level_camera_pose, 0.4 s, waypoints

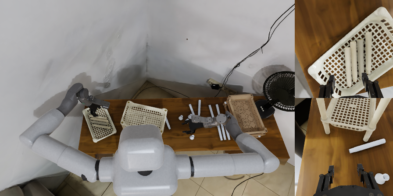R 260 1144 372, -79 61 0, -3 -4 100, 48. L -329 1125 481, 17 98 -3, -16 0 -99, 55. Camera 1246, 1 89 46, 100 -1 0
R565786343421561500497496600048 L418781370517598497484500401055

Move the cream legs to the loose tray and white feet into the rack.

R583797333429571497496500600048 L418781370517598497484500401056
